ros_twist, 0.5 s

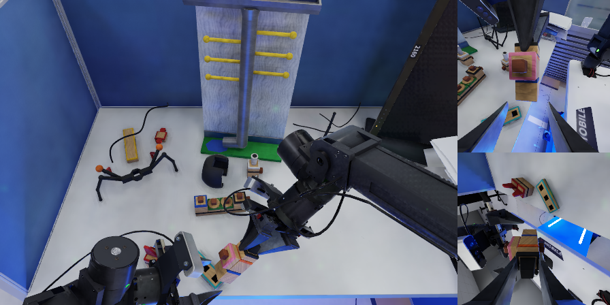R 223 -50 180, -30 64 -70, 1 -74 -67, 31. L 192 24 130, 26 -87 -42, -94 -33 12, 58. Camera -2 2 703, 65 -3 -76, -3 -100 1

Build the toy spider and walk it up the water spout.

right_twist: {linear: {x: -0.016, y: 0.023, z: -0.048}, angular: {x: -0.04, y: -0.13, z: 0.14}}
right_gripper: {position: 0.000}
left_twist: {linear: {x: 0.000, y: 0.000, z: 0.000}, angular: {x: 0.00, y: 0.00, z: 0.00}}
left_gripper: {position: 0.058}
